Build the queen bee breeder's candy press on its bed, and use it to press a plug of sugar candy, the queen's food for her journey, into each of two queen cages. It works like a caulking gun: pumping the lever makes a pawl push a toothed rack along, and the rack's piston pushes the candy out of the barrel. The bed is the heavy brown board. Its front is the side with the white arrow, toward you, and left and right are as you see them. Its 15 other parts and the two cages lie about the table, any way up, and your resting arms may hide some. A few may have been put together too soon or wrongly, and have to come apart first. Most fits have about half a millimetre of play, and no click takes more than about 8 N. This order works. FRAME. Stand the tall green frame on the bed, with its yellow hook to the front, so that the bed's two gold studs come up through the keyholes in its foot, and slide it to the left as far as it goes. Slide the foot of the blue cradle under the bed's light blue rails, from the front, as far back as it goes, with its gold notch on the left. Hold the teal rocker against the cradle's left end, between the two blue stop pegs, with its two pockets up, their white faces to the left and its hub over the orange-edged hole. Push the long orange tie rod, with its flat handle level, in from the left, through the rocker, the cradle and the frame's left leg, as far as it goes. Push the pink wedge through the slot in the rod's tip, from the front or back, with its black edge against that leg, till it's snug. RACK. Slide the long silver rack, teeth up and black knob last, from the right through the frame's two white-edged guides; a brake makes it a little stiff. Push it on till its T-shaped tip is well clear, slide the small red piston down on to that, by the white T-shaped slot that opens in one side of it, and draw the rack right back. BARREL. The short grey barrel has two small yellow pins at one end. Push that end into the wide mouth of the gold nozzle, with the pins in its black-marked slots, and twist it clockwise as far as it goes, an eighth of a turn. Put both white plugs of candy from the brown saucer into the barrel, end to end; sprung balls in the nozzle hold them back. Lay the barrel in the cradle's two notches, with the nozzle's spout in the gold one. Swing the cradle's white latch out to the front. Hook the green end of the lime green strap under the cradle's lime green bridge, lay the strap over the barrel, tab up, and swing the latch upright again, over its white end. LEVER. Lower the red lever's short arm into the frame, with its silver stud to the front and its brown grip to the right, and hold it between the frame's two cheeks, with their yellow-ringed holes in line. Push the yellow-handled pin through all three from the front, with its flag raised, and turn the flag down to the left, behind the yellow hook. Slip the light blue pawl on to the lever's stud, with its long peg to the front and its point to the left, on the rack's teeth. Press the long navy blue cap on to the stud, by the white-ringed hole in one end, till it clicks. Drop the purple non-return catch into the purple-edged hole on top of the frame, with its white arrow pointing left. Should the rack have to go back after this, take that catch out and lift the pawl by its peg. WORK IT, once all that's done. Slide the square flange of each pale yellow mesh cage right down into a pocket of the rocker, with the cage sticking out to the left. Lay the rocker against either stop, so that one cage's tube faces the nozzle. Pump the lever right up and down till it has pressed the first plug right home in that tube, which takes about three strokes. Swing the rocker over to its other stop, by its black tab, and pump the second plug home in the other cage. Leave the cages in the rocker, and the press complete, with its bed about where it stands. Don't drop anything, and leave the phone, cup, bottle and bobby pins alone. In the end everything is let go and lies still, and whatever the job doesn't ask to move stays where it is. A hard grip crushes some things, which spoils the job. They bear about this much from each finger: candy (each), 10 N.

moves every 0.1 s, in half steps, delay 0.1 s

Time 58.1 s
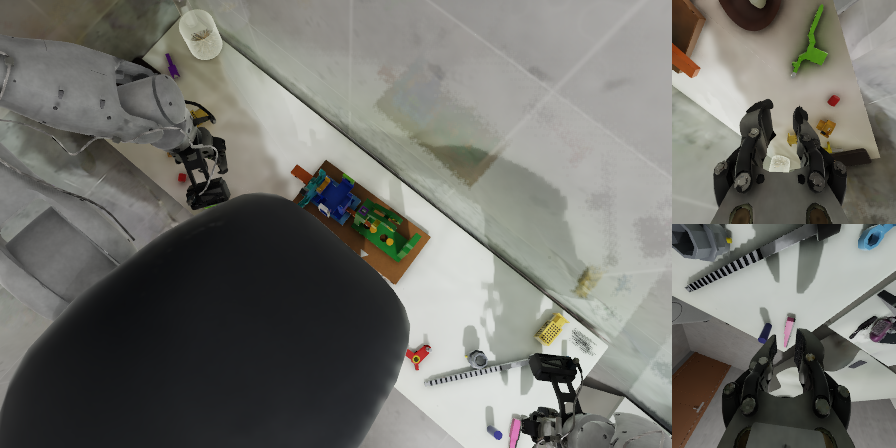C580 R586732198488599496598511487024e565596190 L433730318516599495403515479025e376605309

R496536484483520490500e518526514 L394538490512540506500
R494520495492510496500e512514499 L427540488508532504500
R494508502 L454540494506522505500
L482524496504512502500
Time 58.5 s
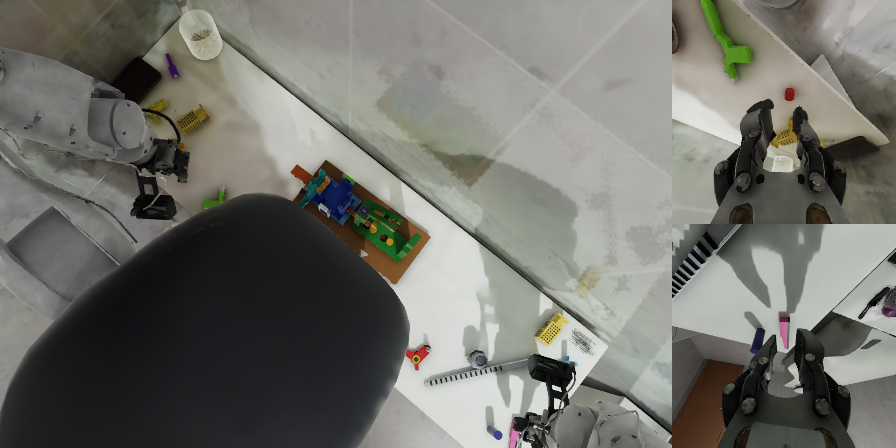C580 R586738194494599487596502474024e568600194 L416737317513599500401513507025e380599308

L496508495
hold
hold
hold
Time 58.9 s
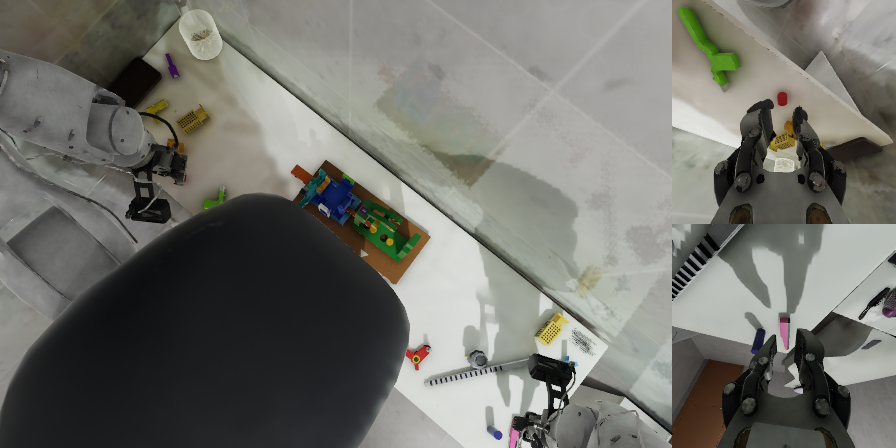C580 R586738194494599487596503473024e568600194 L414739317512599501401512510025e380601309

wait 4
R499512498
R496524498502500499500
R496528498
R496524498
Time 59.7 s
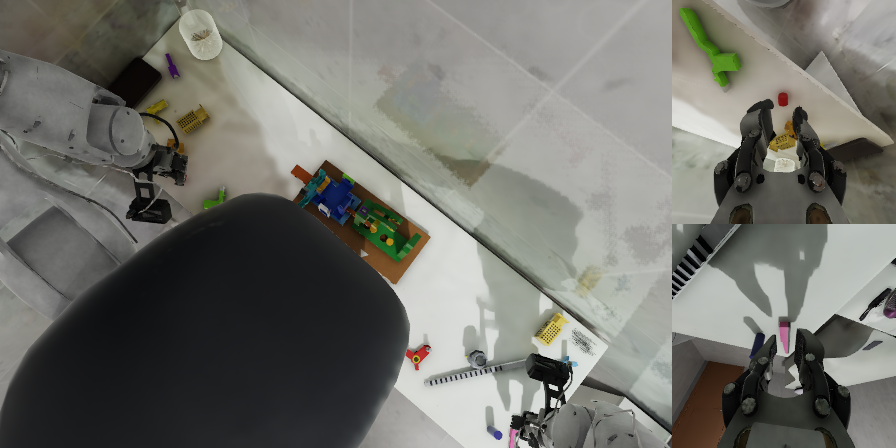C580 R586741194494599488596502473024e570602194 L414739317512599501401512510025e380601309

R499520498
R499516498
R499508498
hold
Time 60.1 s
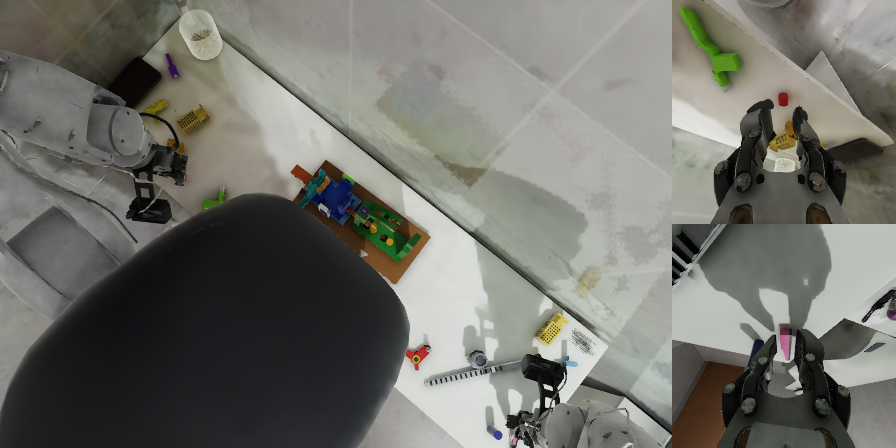C580 R585745194494599488596502473024e572605195 L414739317512599501401512510024e380601309

R501500502500500500476
R501500502500500500476
R500500500500500500486
R500500500500500500486
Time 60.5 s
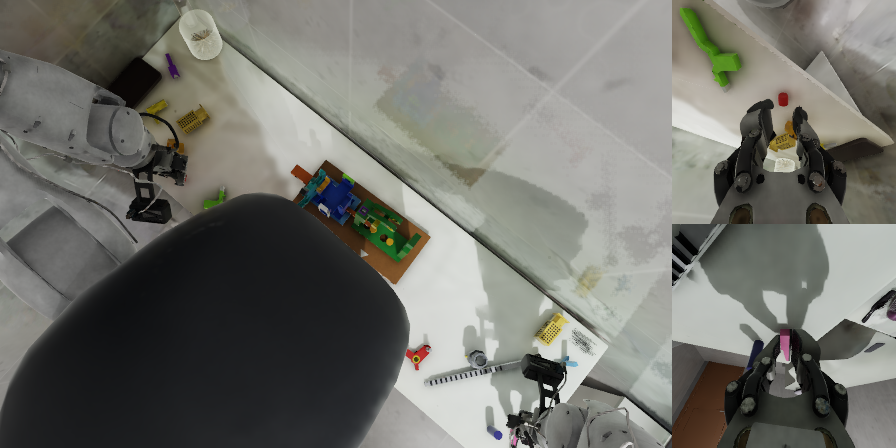C580 R586745194494599488596502473014e571605195 L414739317512599501401512510024e380601309

R500500500500500500486
R498474501500496500490
R498448501500492500490
R482430516504466502490e457438484
R463426531506442505490e447434484
R437438553507432507490
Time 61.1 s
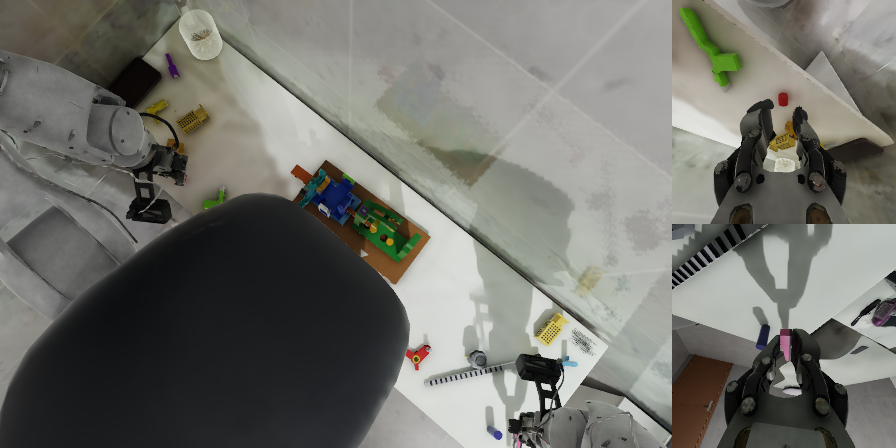C580 R582735196494599488599505491014e566597194 L414739317512599501401512510024e380601309

R424454569508430504490
R410468577507428507490
R405476580506426508490e475480506
R402484583506426508490e485492511
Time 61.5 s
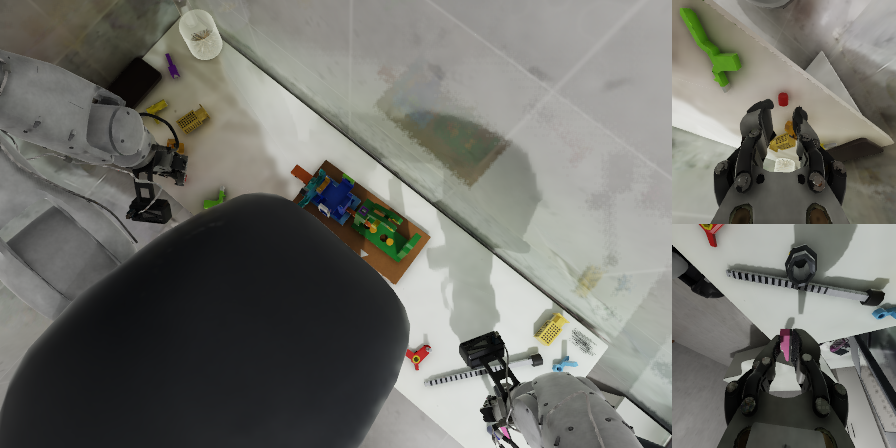C580 R567726209495599490591508541014e556588196 L414739317512599501401512510024e380601309

R399488585507428507490
R399494582506428505490
R401498581505428506490
R399502582505428506490e498522558
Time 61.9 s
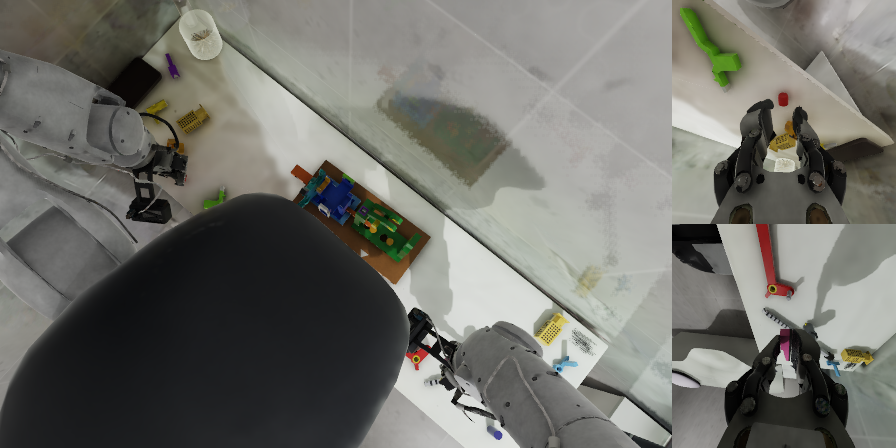C580 R547724226496600492558509581014e553588203 L414739317512599501401512510024e380601309

R400504584505428504490e498528563
R399508585506428505490
R401512586506428505490
R403514587504428505490
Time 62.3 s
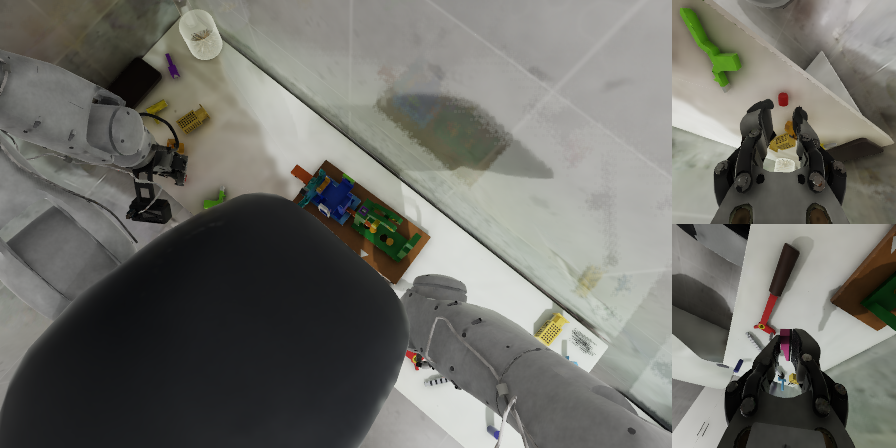C580 R527725243497600494509507599014e550593217 L414739317512599501401512510024e380601309

R403516587504426505490
R408518588505426504490e480556571
R414522586505428504490e485564565
R428524579506432505490
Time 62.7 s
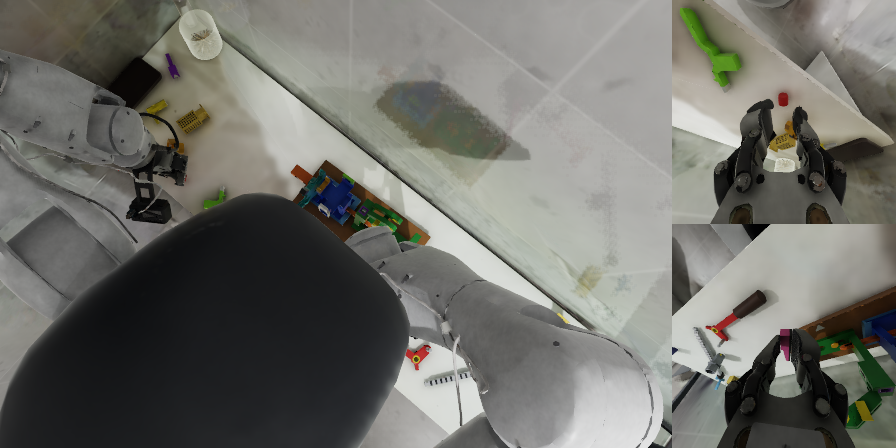C580 R509729261498600495456504590014e544601232 L414739317512599501401512510024e380601309

R443526568504436505490
R468522548502452503490
R486518532501466502490
R498510514500484500490
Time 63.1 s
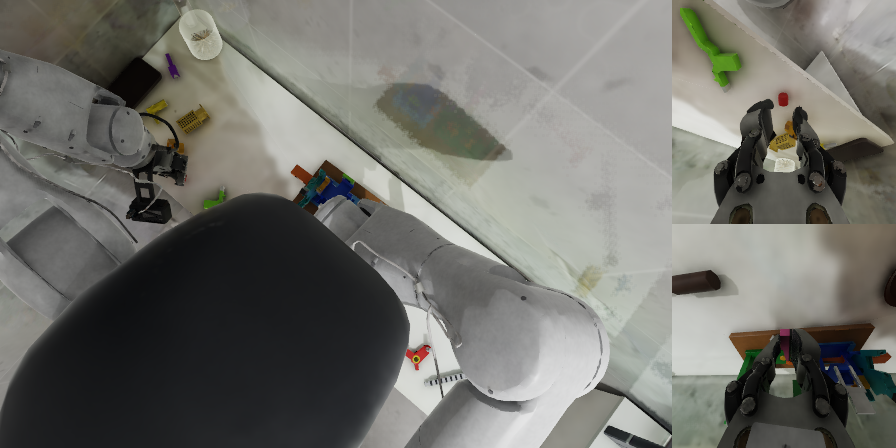C580 R500733273497600497423500564014e541611240 L414739317512599501401512510024e380601309

R500504503
hold
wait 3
R506502501500500497490
R508504504500498497490
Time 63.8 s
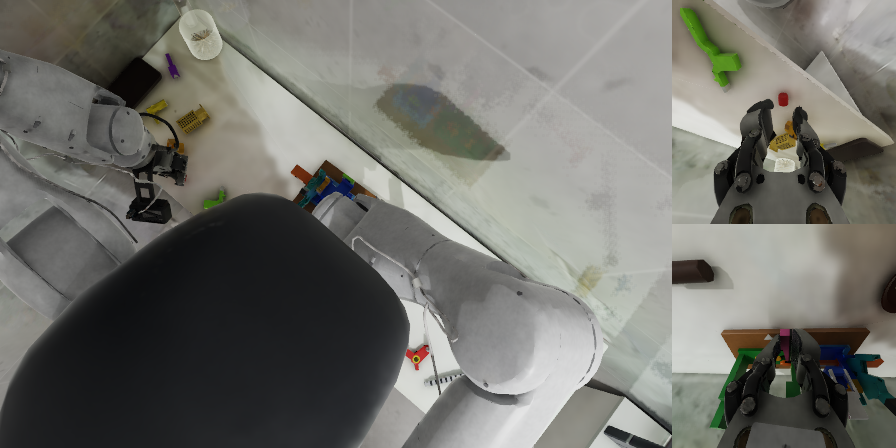C580 R500734275497600497421500561014e541612241 L414739317512599501401512510024e380601309

R507502507
R507500507
R505498504
R504496502
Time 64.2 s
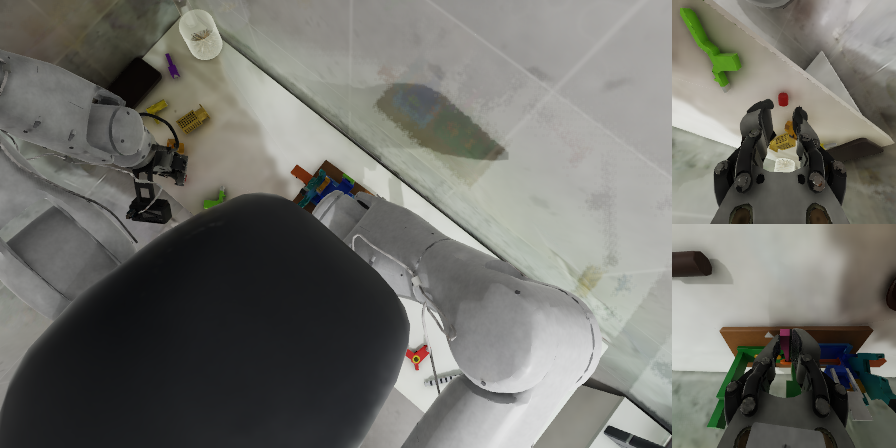C580 R501734275498600497420500560014e541612241 L414739317512599501401512510024e380601309

R502494503e490490500
R504494505e487488499
R504496505502500496490
R504498505
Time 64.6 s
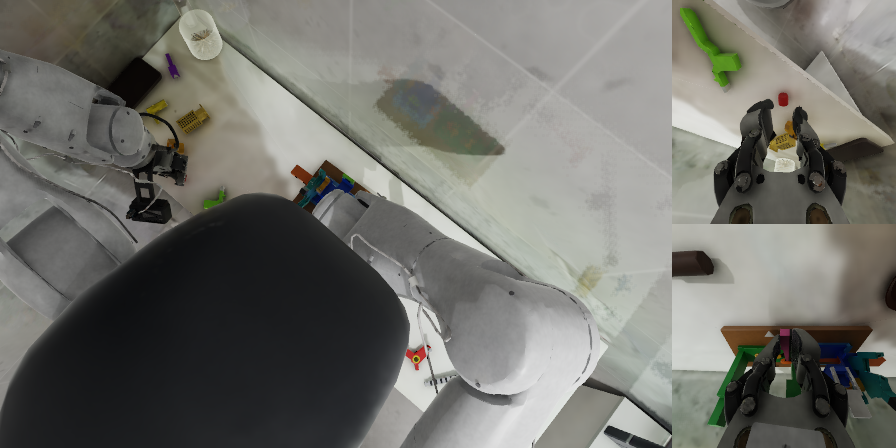C580 R501734276498600497420501560014e539611241 L414739317512599501401512510024e380601309

R504502505506500495490
R505504506510500493490
R505508506510498493490
R505508506511498492490
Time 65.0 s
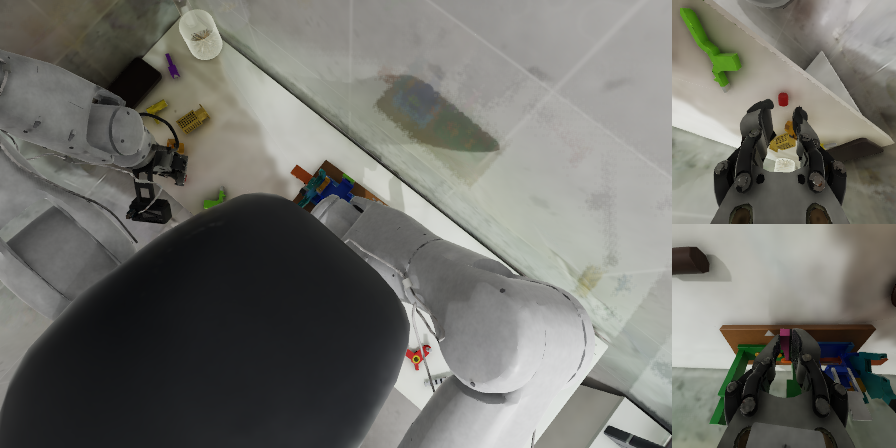C580 R501735276502600501420501560014e538611242 L414739317512599501401512510024e380601309

R505510506513500491490
R505512504513500491490e506518505
R504508502506500495490e512516503
R498502497
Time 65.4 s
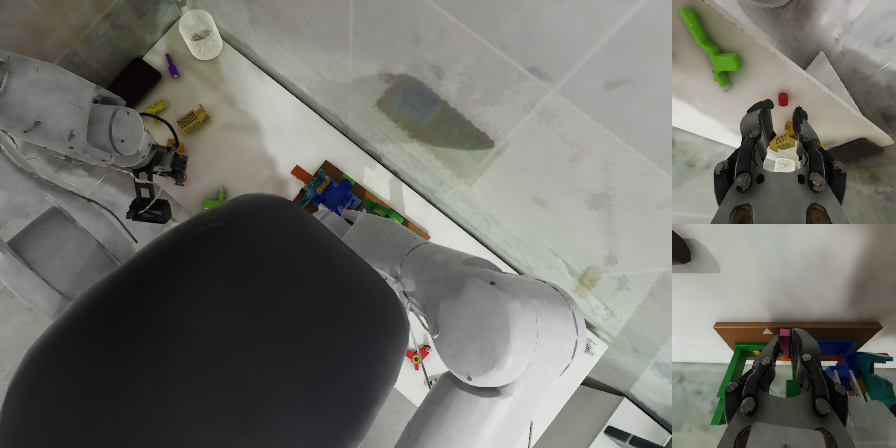C580 R502737277508599510420500560014e537612243 L414739317512599501401512510024e380601309

hold
hold
R504500505500500497490
R505502511
R508502514503500498490
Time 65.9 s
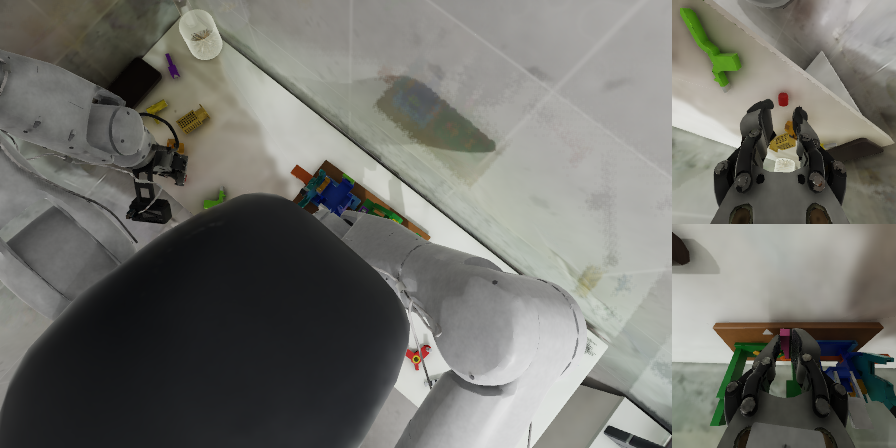C580 R502737278508599510420501560014e538613243 L414739317512599501401512510024e380601309

R508502514e513514501
R504502509e513514501
R502500506
R504500505
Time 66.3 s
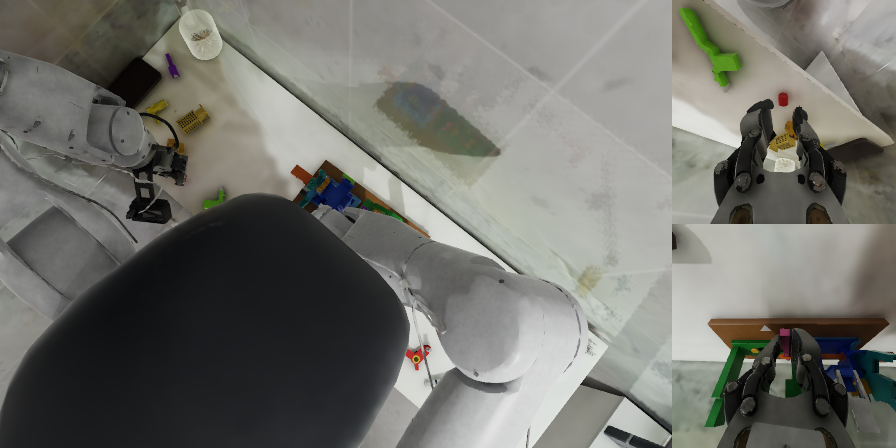C580 R503737280509599511420501560014e539614243 L414739317512599501401512510024e380601309

R506500508
R507500510
R507500510
R507500510
